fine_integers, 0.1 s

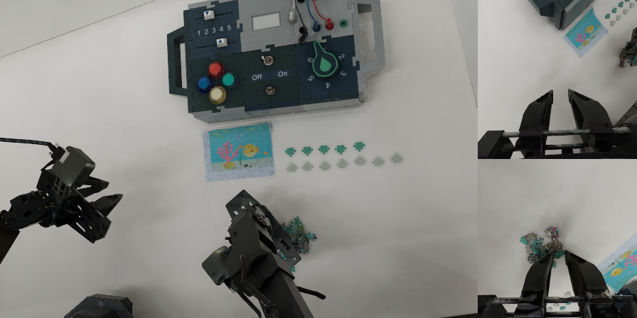R 218 -15 24, -6 5 -100, 74 67 -1, 20. L 282 265 137, 24 -22 -94, -61 -79 3, 30. Camera 292 -200 859, 7 29 -95, 2 -96 -29
21842,-1459,2364,-12415,-28027,-372,2018,28227,26550,13682,28137,-9604,4580,2968

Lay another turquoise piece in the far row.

21946,-1546,2544,-12433,-28004,-300,1462,28214,26546,13686,28141,-9583,4559,2978
